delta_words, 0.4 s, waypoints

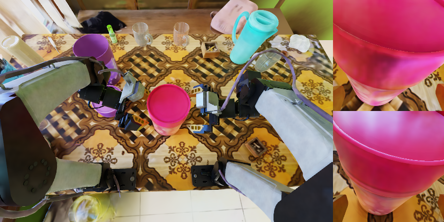R 88 429 177, -89 44 12, 3 -21 98, 94. L -56 431 178, 88 45 -14, -4 -22 -98, 94. Camera 574, 2 93 38, 100 -2 0

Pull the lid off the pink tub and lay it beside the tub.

R left 6 up 28 near 1 tipnear 13 cw 8 tipright 2 L right 2 up 27 away 6 tipaway 11 ccw 1 tipleft 6
